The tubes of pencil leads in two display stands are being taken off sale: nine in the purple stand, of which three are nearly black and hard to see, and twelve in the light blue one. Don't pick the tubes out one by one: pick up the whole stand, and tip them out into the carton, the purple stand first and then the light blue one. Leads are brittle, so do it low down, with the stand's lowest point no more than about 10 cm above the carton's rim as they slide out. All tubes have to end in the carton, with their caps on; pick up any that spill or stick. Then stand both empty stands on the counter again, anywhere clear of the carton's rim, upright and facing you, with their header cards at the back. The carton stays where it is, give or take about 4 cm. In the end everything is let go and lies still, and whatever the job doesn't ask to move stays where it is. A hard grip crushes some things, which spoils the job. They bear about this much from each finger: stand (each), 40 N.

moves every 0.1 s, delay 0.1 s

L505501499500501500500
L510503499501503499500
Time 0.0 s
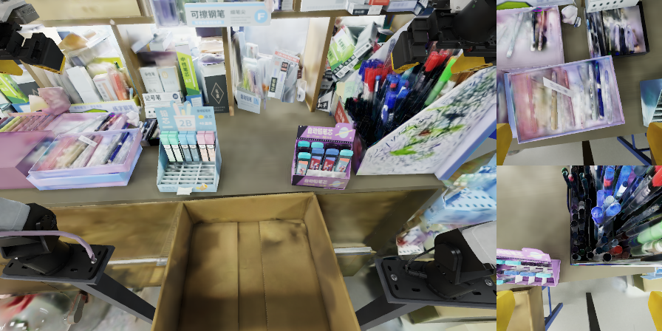C546 R578546352503586550600500494094 L381548364504587548600498494094

L522507497502507498500
L535507496505510497500
L553508493507515494500
L565511491508517492500
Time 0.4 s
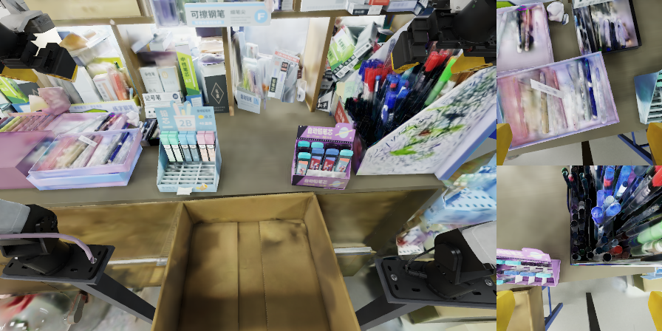C546 R578546352503586550600500494094 L391552363511586549598498483094

L576516489508521491500
L582519487507522489500
L584521485506522489500
L584521484506522489500
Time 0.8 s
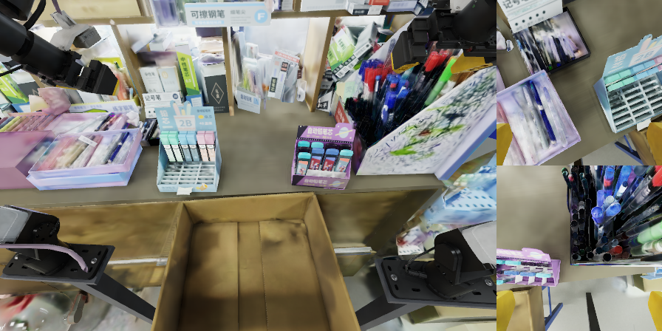C546 R578546352503586550600500494094 L418559362531579552590494456094

L583522484505522490500
L581522484505522490500
L580524485505523491500
L581528484504523493500
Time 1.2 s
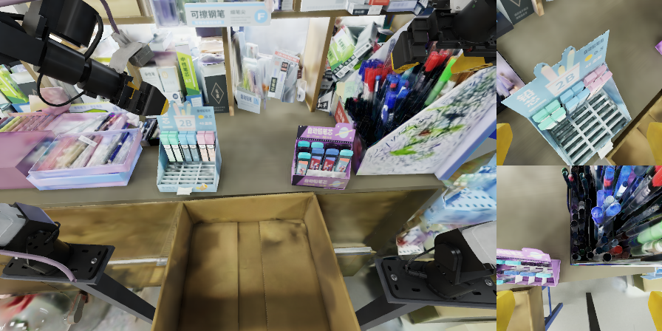C546 R578546352503586550600500494094 L447566359553569549573491432094

L582529483503525493500
L582529482504526493500
L579531483504526494500
L577534482505528495500
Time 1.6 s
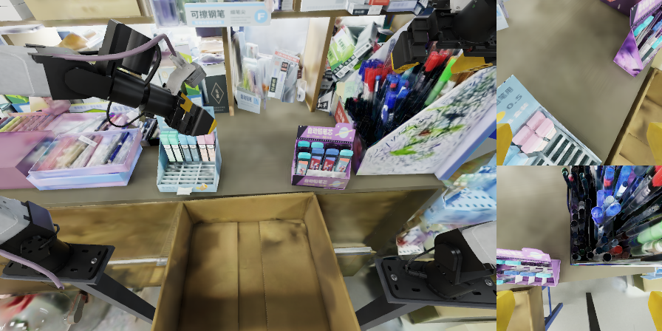C546 R578546352503586550600500494094 L474576357570560538553491416094

L574538486506528495500
L572537489507528493500
L566532493507527492500
L563525496508526491500
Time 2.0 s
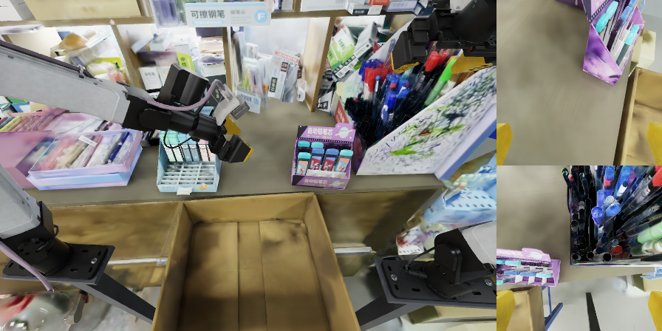C546 R578546352503586550600500494094 L496595356579557522531493405094

L554516497508523491500
L547511496507521491500
L535502494505517492500
L528495494505513493500
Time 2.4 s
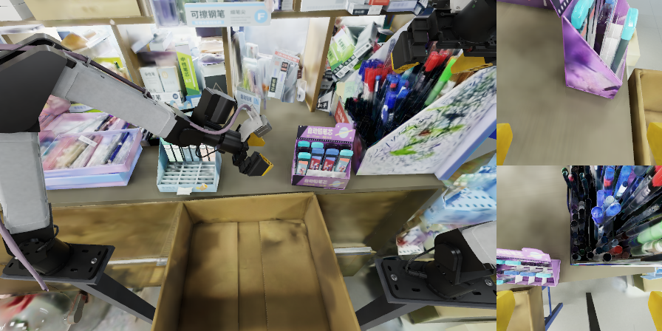C546 R578546352503586550600500494094 L508606358584553511515496401094

L521488494504510494500
L518485495504507494500
L515485495503506494500
L514486495502505495500
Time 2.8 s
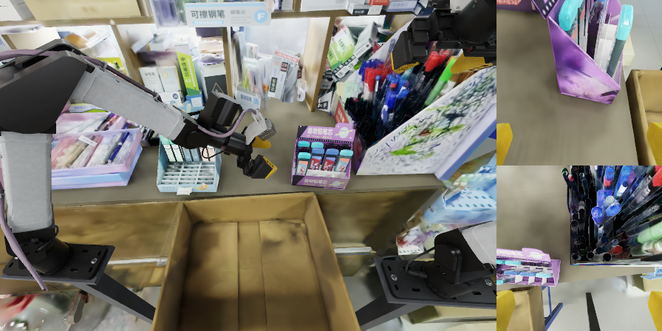C546 R578546352503586550600500494094 L510606357586551508511498401094

L513488496502505496500
L513488496502505496500
L511490496502504497500
L506494497501503498500
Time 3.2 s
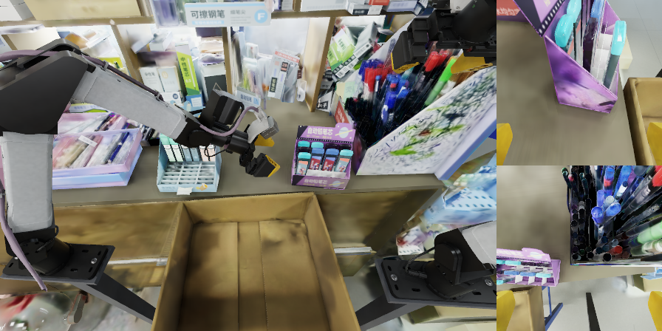C546 R578546352503586550600500494094 L513604357587549506507499400094

L503497499
hold
hold
hold
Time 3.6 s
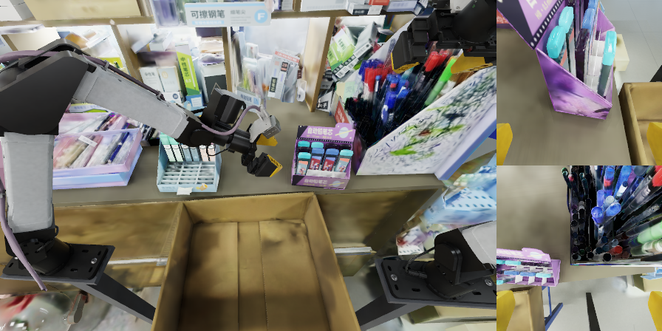C546 R578546352503586550600500494094 L513603356588548504506499400094

hold
L503503501500500499500
L507507501500501499500
L517516501499504497500
L525522500499507496500
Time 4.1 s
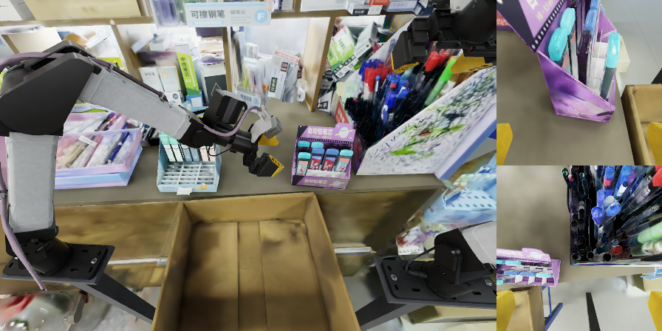C546 R578546352503586550600500494094 L516605357589546504505500400094

L530527497499508495500
L531528495499508494500
L526522494499506494500
L521517494498504494500
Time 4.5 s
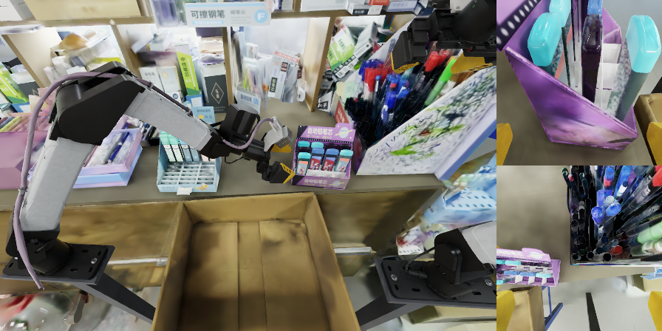C546 R578546352503586550600500494094 L526614358592540497497501400094

L514510495497501495500
L510506496497500497500
L505503497496500499500
L503501498497500499500
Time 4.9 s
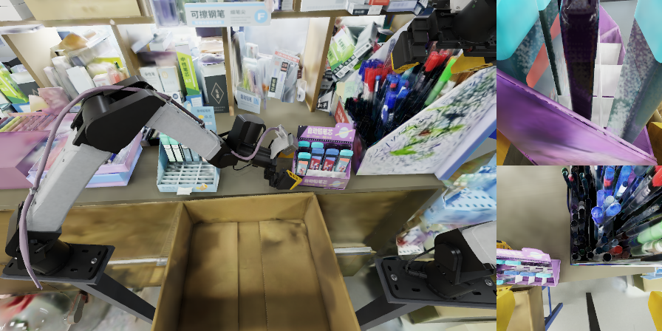C546 R578546352503586550600500494094 L530617357593536496495501400094

hold
hold
hold
hold
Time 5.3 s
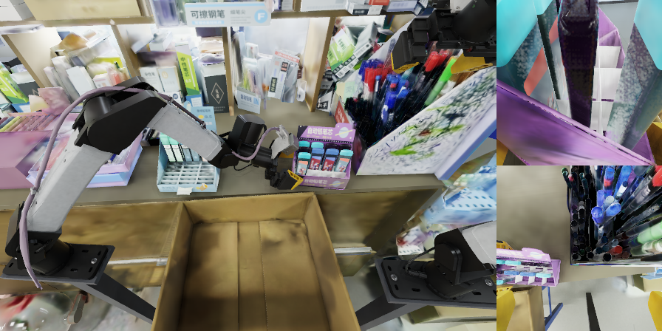C546 R578546352503586550600500494094 L531617357594535495495501400094

hold
hold
hold
hold
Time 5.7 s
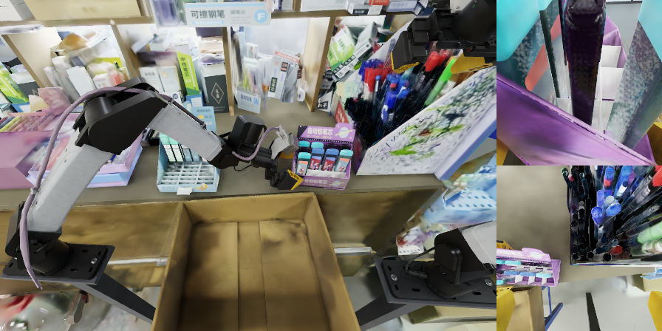C546 R578546352503586550600500494094 L531617357594535495495499400094

hold
L500500500500500501494
L500500500500500501494
L499500500500500500489
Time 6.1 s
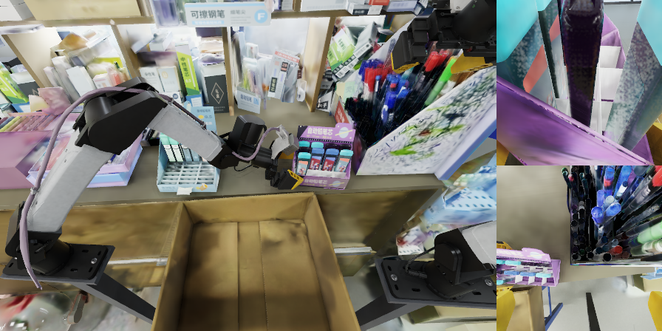C546 R578546352503586550600500494094 L531617357594535495495499400089

L499500500500500500489
L499500500500500500489
L499500500500500500489
L499500502500499501489
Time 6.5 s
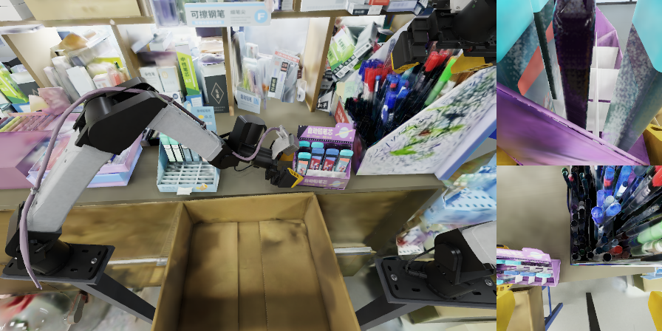C546 R578546352503586550600500494094 L531617356594534494494498400074

L499501503500499501489
L499500502501499500494
L499500502501499500494
L499496501500499501494
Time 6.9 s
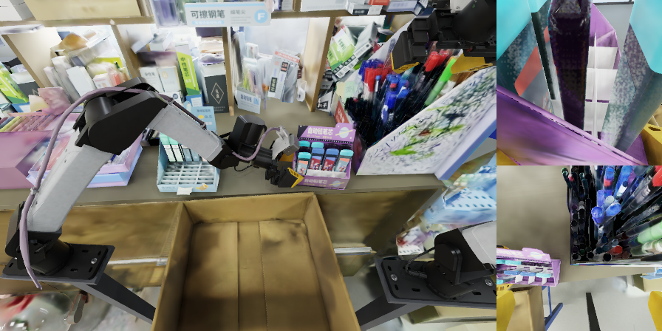C546 R578546352503586550600500494094 L531617356594534494494498400074

L499491500500499501504
L499479498
L498468495
L499464495
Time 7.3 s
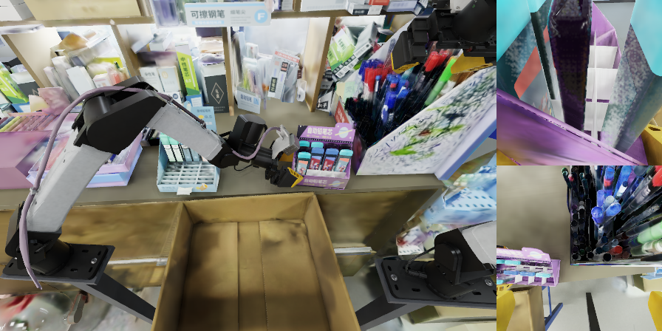C546 R578546352503586550600500494094 L530617356593537494495497400074

L500461495502499497500
L501464496503500495500
L501465496503500494500
L501466497503501494500
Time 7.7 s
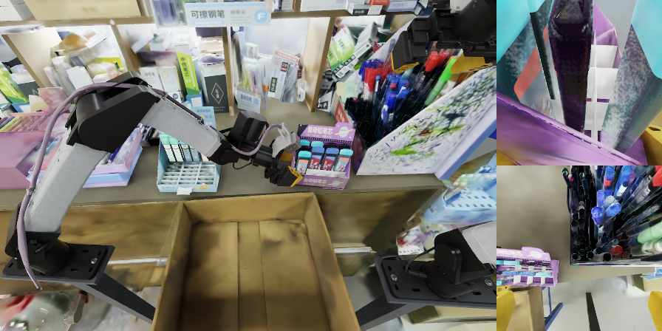C546 R578546352503586550600500494094 L530616355592540495496496400074

L501466497503501494500
L502466497503501494500
L502466497503501494500
L502467497503501494500
L503471498503501495500
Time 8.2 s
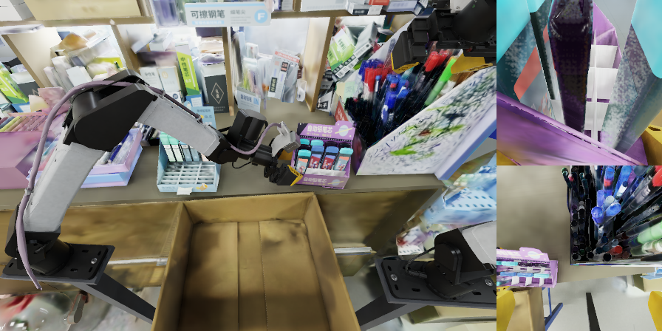C546 R578546352503586550600500494094 L530612355592539495496497400074

L503481498502501496500
L501493499
L500502499
L499505499
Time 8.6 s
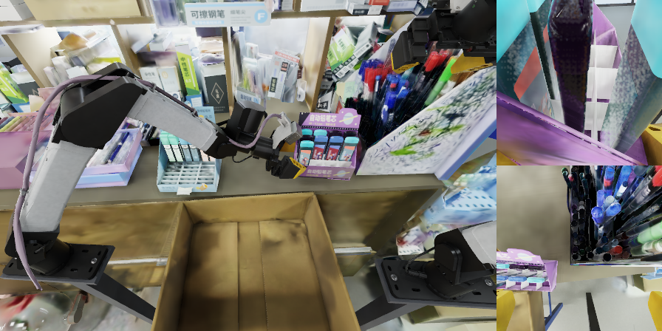C546 R578546352503586550600500494094 L530606355594535496496499400074

L499505499
L499505499
L499505499
L500504499
L500504499
L500504500
L500504500
L500504500
L496503495499500501500
L492503491498501502500
L481500476496503503500
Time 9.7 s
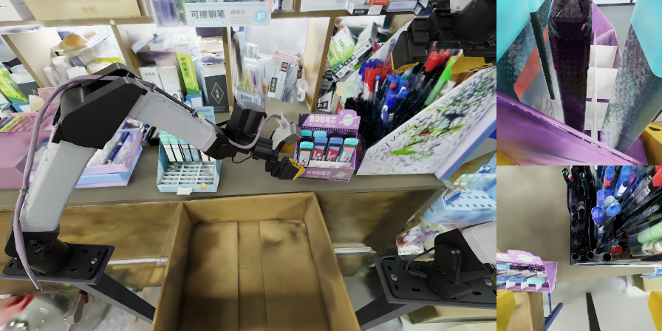C546 R578546352503586550600500494094 L529609353593537495495497400074

L474490465495505503500
L466478450494508502500
L462468441492511501500
L458468436489512502500
